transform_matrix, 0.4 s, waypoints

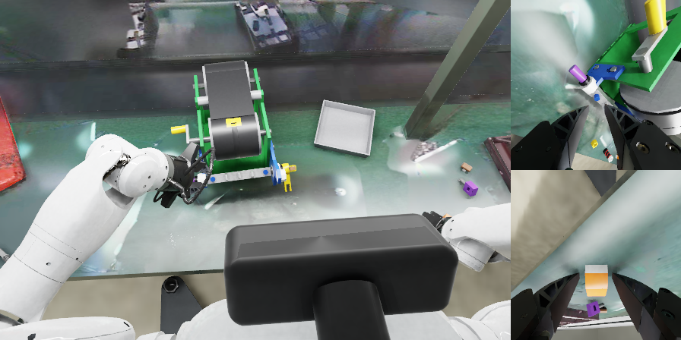R 309 -454 21, 38 -32 -87, 65 76 0, 54. L 418 150 143, 36 -39 -85, 70 -49 52, 35. Camera 11 48 872, 50 -3 -87, -5 -100 0
right matrix: -0.658 0.651 0.378 0.309 0.566 0.759 -0.323 -0.454 -0.497 0.002 -0.868 0.021; gripper: 0.054
left matrix: 0.622 0.697 0.357 0.418 0.777 -0.493 -0.391 0.150 -0.097 0.521 -0.848 0.143; gripper: 0.035

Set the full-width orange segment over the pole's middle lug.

right matrix: -0.658 0.650 0.380 0.312 0.564 0.760 -0.324 -0.456 -0.499 0.001 -0.866 0.016; gripper: 0.055
left matrix: 0.621 0.698 0.357 0.418 0.778 -0.492 -0.391 0.150 -0.097 0.521 -0.848 0.143; gripper: 0.036
